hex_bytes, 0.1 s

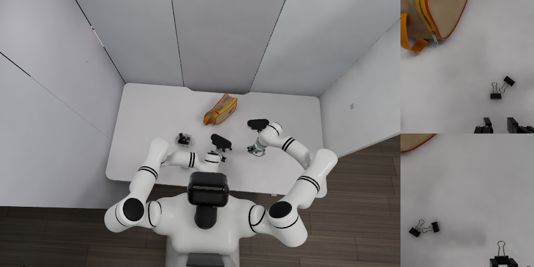R 277 1196 298, 0 100 0, 100 0 7, 18. L 93 1215 284, 17 94 31, 89 0 -47, 27. Camera 1276, 0 95 32, 100 0 0

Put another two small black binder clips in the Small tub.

8028007FC800800800FFF81480A80880080080091A
